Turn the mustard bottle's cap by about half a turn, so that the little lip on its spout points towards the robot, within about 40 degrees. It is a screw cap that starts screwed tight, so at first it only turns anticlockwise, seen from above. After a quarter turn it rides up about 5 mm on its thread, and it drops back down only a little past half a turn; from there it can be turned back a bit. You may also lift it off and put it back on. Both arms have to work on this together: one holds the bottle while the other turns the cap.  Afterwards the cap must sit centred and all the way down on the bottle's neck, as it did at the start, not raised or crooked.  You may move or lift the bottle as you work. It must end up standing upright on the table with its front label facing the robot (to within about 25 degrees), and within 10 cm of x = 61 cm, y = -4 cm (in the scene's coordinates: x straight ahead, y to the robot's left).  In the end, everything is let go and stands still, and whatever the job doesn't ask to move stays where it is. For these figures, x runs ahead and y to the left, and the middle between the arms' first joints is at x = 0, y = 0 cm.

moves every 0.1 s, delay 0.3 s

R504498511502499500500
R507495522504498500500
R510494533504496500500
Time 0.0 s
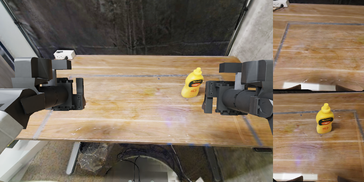C547 R568601324502568573600501496073 L442600330501566575600499499073

R513498538503495500500
R511503534502495500500
R510502534502494500500
R510500537503494500500
R511499539504494500500
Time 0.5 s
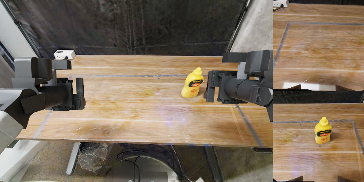C547 R573597337501561579600501498073 L442600330501566575600499499073

R508503528502495500500
R506505522501495500500
R506504521500495501500
R507504522501496501500
R506506519500497501500
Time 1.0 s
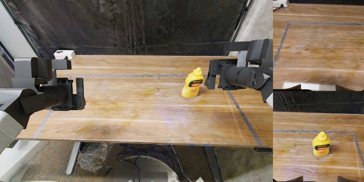C547 R577594349497555583600500504073 L442600330501566575600499499073

R504508515499497501500
R504508513
R504507512499498500500
R505507512500498500500
R505508512
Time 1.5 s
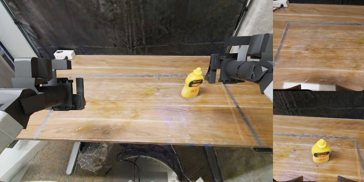C547 R578592356494552585600500507073 L442600330501566575600499499073

R505509511
R504510508
R503510506
R503511504
R503511503
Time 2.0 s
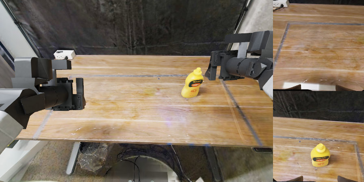C547 R579591359493551586600500508073 L442600330501566575600499499073

R503512503
R503512503
R502510503
R501506501
hold
